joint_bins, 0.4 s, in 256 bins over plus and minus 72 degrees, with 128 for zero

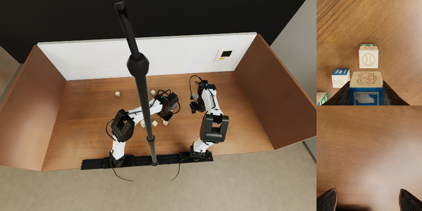R joints -10 89 75 -76 0 -18, 265 -292 159, -2 -1 -100, 15 -99 0, 61. L joints -53 113 94 -63 -2 -9, 254 -75 127, 12 -11 -99, -69 -72 0, 30. Camera -171 0 995, 52 -3 -86, -7 -100 0

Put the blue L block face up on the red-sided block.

128 128 128 128 128 128 158 128 135 127 135 128 128 51
